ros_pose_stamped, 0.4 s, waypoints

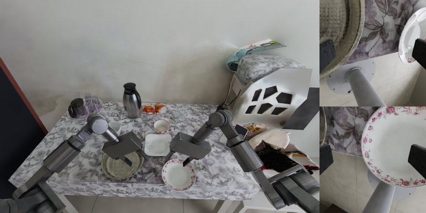R 497 -82 117, 1 44 -90, 0 -90 -44, 94. L 511 111 100, -3 -50 -87, 1 -87 50, 94. Base. Camera 56 1 798, 80 0 -61, 0 -100 0
right_pose: {position: {x: 0.4974, y: -0.0822, z: 0.1174}, orientation: {x: -0.974, y: 0.001, z: -0.003, w: 0.225}}
right_gripper: {position: 0.0938}
left_pose: {position: {x: 0.5111, y: 0.1115, z: 0.1000}, orientation: {x: 0.966, y: -0.001, z: -0.013, w: 0.258}}
left_gripper: {position: 0.0939}
base: {forward: 0.0000, left: 0.0000, turn_left: 0.000}

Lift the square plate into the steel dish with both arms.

right_pose: {position: {x: 0.4974, y: -0.0824, z: 0.1171}, orientation: {x: -0.974, y: 0.001, z: -0.003, w: 0.226}}
left_pose: {position: {x: 0.5111, y: 0.1115, z: 0.1003}, orientation: {x: 0.966, y: 0.001, z: -0.013, w: 0.258}}
left_gripper: {position: 0.0936}
base: {forward: 0.0197, left: -0.0009, turn_left: 0.000}
